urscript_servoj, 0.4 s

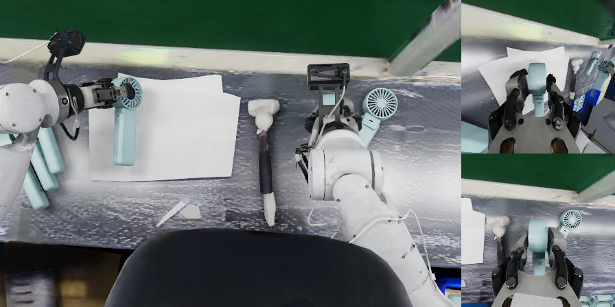R joints -76 -68 61 -117 -88 29 80, 435 -174 120, 62 -6 -78, 6 -99 12, 34. L joints 72 -55 -78 -91 17 8 -63, 458 236 92, 39 -53 -75, -2 -82 57, 34. Camera 185 2 1029, 17 1 -99, 5 -100 0
servoj([-1.3253, -1.1933, 1.0715, -2.0427, -1.5446, 0.4979, 1.3942]) # right
rq_move(182) # right
servoj([1.2604, -0.9561, -1.3538, -1.5845, 0.3053, 0.1360, -1.0948]) # left
rq_move(182) # left

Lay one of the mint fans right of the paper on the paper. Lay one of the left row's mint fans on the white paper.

servoj([-1.2272, -1.3222, 0.9308, -1.9275, -1.6913, 0.5732, 1.4434]) # right
rq_move(255) # right
servoj([1.2180, -1.0272, -1.3485, -1.4420, 0.2371, -0.0137, -1.0833]) # left
rq_move(255) # left
